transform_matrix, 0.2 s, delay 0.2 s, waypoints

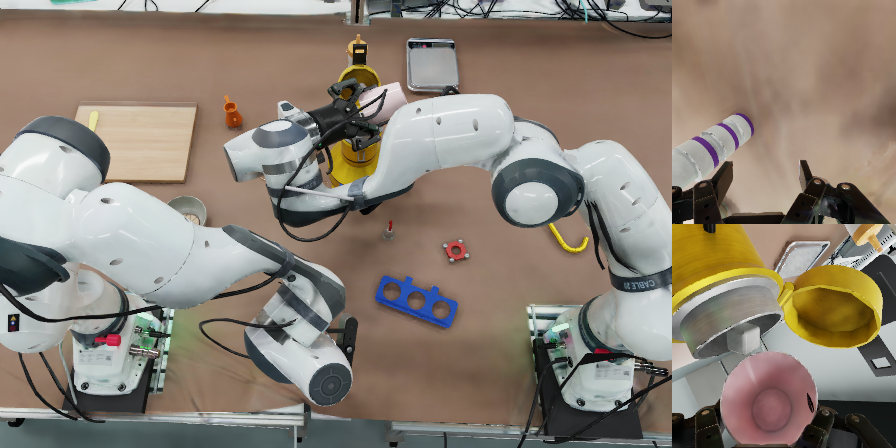R 410 -51 310, 57 -79 -21, 76 42 49, 70. L -2 127 82, 48 25 -84, -88 13 -46, 67. Camera -285 17 1158, 44 2 -90, 3 -100 -1
right matrix: 0.298 0.763 0.573 0.410 0.439 0.424 -0.792 -0.051 -0.848 0.488 -0.209 0.310; gripper: 0.070
left matrix: 0.011 -0.876 0.482 -0.002 -0.959 0.128 0.254 0.127 -0.284 -0.465 -0.839 0.082; gripper: 0.067

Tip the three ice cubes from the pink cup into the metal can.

right matrix: 0.275 0.779 0.563 0.410 0.343 0.468 -0.814 -0.043 -0.898 0.417 -0.139 0.315; gripper: 0.030
left matrix: 0.012 -0.875 0.484 -0.001 -0.959 0.128 0.254 0.127 -0.284 -0.467 -0.837 0.082
